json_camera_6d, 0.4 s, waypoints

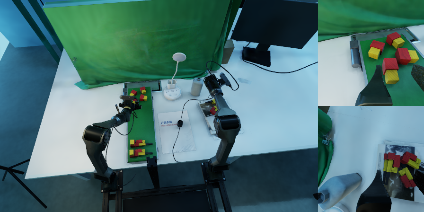R 367 -89 1064, 44 19 88, 39 84 -38, 60. L -176 -34 1134, 12 -46 88, 99 11 -8, 57. Camera 1040, -2 -53 -85
{"right": {"position": [0.367, -0.089, 1.064], "rotation": [0.810, -0.508, -0.293, 0.391, 0.840, -0.375], "gripper": 0.060}, "left": {"position": [-0.176, -0.034, 1.134], "rotation": [0.057, -0.879, -0.474, 0.991, 0.108, -0.081], "gripper": 0.057}}

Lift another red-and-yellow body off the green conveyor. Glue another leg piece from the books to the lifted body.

{"right": {"position": [0.390, -0.068, 1.097], "rotation": [0.828, -0.432, -0.358, 0.258, 0.860, -0.441], "gripper": 0.060}, "left": {"position": [-0.177, -0.035, 1.133], "rotation": [0.055, -0.878, -0.476, 0.991, 0.106, -0.081], "gripper": 0.058}}
